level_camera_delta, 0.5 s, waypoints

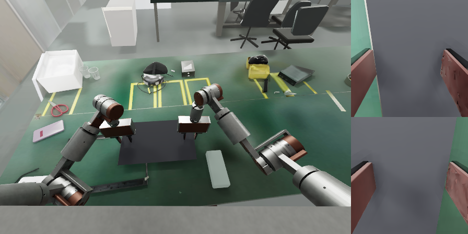R 83 731 436, -7 100 -1, 100 7 5, 53. L -270 732 414, 6 100 0, 99 -6 9, 51. Base. Camera 777, 0 79 62, 100 -1 0

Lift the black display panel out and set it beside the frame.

R501501535499497500496 L504500525501497500497 B500500500
